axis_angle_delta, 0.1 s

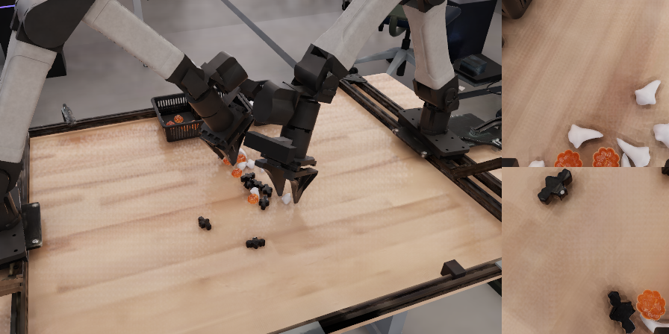R -74 -64 18, -21 34 -92, 85 53 0, 35. L 93 13 17, 22 -49 -84, -91 -41 0, 34. Camera -727 264 595, 77 -29 -57, -35 -94 0

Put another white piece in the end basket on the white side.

right gripper: 3.4
left position: 0.0 0.0 0.0; rotation: -0.84 0.10 -0.53 0.1; gripper: 3.2
